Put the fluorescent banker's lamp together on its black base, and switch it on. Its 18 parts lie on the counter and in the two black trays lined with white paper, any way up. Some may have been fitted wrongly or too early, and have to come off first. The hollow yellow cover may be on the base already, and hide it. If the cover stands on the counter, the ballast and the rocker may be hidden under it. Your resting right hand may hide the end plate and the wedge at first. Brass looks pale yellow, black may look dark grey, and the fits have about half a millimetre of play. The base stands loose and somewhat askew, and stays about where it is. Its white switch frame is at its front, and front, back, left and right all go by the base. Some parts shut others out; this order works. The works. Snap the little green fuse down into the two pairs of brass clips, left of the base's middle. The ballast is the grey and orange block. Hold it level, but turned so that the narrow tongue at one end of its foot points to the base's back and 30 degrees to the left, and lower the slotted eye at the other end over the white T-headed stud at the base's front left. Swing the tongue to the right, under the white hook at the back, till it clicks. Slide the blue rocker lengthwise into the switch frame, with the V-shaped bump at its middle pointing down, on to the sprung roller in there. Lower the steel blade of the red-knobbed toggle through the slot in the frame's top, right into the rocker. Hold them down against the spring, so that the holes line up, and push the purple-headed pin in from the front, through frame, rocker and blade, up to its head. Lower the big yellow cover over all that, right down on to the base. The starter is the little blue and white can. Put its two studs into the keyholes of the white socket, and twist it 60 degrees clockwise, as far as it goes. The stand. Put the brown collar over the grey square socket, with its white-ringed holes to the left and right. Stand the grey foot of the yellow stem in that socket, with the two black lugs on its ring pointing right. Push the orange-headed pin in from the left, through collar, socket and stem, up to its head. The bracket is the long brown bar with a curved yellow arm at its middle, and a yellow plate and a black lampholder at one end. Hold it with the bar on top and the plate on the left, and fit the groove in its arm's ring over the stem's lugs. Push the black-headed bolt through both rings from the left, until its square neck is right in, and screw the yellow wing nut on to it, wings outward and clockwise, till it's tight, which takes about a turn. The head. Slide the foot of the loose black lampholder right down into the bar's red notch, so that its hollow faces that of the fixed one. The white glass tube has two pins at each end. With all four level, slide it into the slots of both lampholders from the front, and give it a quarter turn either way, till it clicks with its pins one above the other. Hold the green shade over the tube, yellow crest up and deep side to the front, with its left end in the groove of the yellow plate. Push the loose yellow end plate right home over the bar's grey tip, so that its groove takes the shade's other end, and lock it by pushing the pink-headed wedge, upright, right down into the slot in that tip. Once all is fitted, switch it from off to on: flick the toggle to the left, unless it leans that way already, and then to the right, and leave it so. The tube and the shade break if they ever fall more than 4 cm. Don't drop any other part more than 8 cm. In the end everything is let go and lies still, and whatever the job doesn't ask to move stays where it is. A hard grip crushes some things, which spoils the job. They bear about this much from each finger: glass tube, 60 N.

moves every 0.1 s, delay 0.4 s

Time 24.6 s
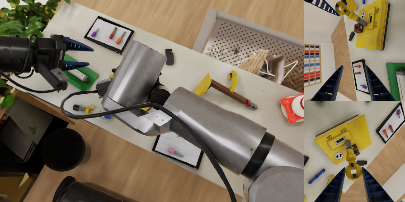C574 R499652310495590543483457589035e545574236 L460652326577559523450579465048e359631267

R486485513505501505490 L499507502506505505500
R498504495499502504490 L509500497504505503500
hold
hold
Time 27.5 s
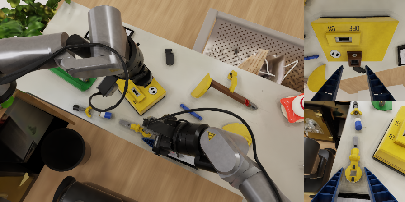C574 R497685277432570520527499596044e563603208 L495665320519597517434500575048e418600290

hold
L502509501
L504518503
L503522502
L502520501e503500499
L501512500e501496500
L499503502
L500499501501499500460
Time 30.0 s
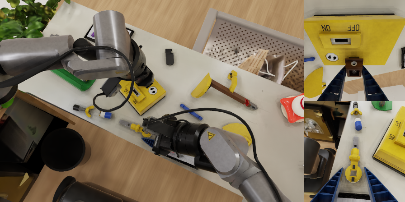C574 R497685277432570520527499596044e564603208 L496668322519597518434499575033e419597290

R517482496 L456486529499463501490
R514484497 L453487529500460500490
R508491498 L457500525500466500490e484486504
R502496500 L463511520501472500490e488489503
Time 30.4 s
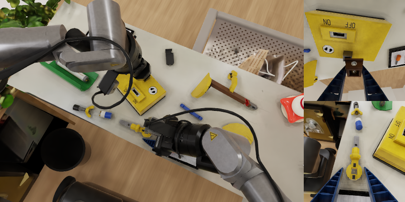C574 R500682276432570520527499596044e564601207 L488662327513597520417500555033e417591291

L468530516502477501490
L473545513501481500490
L479552506500486500490
L484547504500490501490
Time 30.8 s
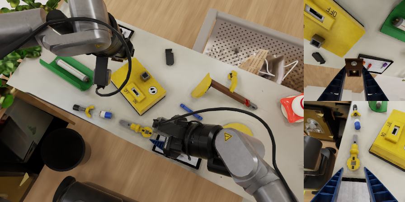C574 R503678275432571520527499596044e565598204 L471661337502597524400500507033e411589293

L493534500499496501490
L497524499
L500512500
L499506499
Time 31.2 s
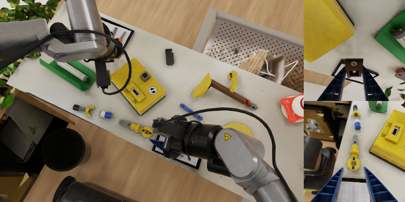C574 R503678275432570520527498596044e565598204 L463679341497596526401500486033e410595293

Le501495500
Le501495500
hold
hold
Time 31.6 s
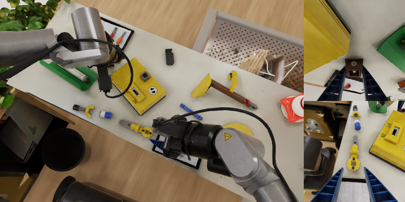C574 R503678275432570520527498596044e565598204 L462684341496597525401500485033e411598292

hold
L500500500500499500514
L500500500500500500513
L501499500500500500511
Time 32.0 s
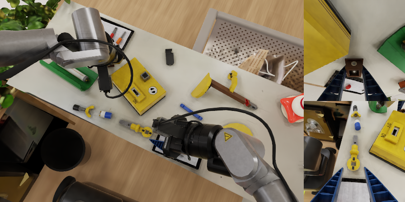C574 R503678275432570520527498596044e565598204 L462685341496597525401500485033e411598293

hold
hold
hold
hold
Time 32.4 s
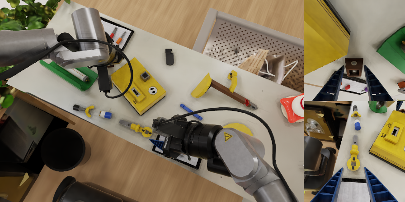C574 R503678275432570520527499596044e565598204 L462685341496597525401500485044e411597293

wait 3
L500488497
L500476494
R496494508497504496500 L493471499501495499500
R493487517494507491500 L486474503501491498500
R487480527493508487500 L465481514502480498494
R488482525494508488500 L474490512501484498494
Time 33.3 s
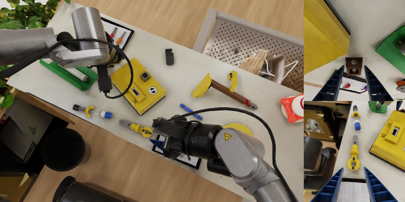C574 R503678275432570520527499596044e565597206 L462681340495597525401499484044e409595293

R484480529493509486500 L465493516501481498500e484488502
R490486523494508488500 L477496509500486498500e490489501
R482482537492510483500 L459497520502479499500
R481485547484519476500 L449503523502469497500
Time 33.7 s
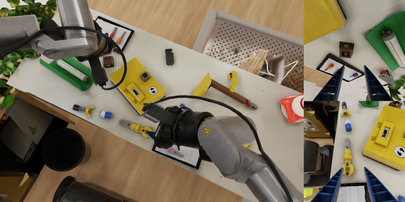C574 R499672283446581520540504591044e562591215 L452673343492596526407502464039e404590294

R471483555486517474500e418487581 L436510528503465498500
R475490551487516476500e404497567 L444516523502468498500
R480497535490512484500 L460515516501478498500
R488499525494509489500 L473512510500486499500
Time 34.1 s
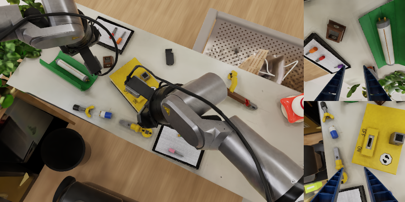C574 R493668296472595512561508579044e547585234 L437672350488596524424507435039e398588294

R497501512498505494500 L488507504500494499500
R499500505 L496503501
R502500502
R502500502
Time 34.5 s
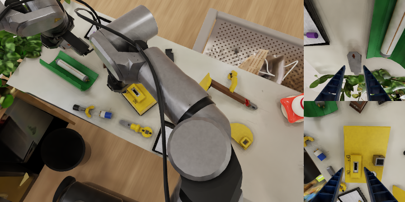C574 R486666311498600500575501566044e520583254 L420677357482596521450510414039e394591294

R502500501
R502499501
hold
hold
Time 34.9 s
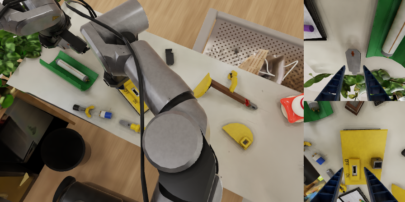C574 R485666311500600500576501565044e514584256 L419677357482596521451510413039e393591294

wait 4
R500511500
R500521500499500501500
R500524498
R500521498
R499512498
R499505498
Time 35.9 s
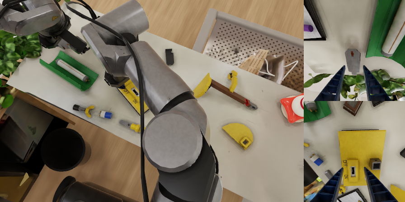C574 R486669312500600500576500565044e514585256 L419677357483596521451510413039e393592294

R499501499500500500460
R499501499500500500460
R499501500500500500469
R500501500500500500473
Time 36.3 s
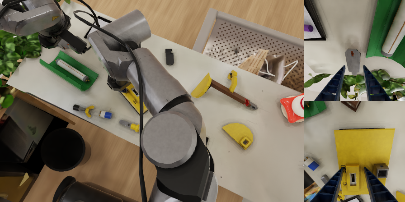C574 R486674312499600499576501565044e513589256 L419677357483596521451510413039e393592294

R500501500500500500473
R500501500500500500473
hold
hold
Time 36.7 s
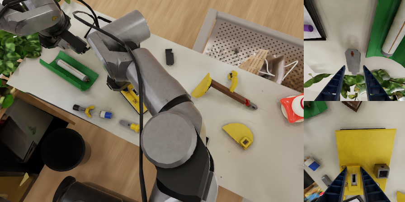C574 R485674312499600499576501565028e513588256 L419677357483596521451510413039e393592294

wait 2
R500496500
R500492500
R500487500
R500484500
R500480501
R499476501e498480499
R499471501e497476498
R502467502
R501472501
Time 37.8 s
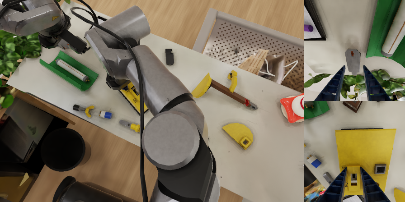C574 R486669311500600499576501565028e513585256 L419677357483596521451510413039e393592294

R499478501
R498487501
R498493501
R498497500
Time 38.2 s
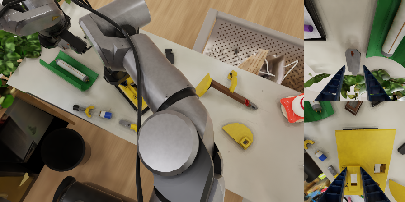C574 R486659311500600499576501565028e513579256 L419677357483596521451510413039e393592294

R498497500
R498497500
R498497500
R499498500
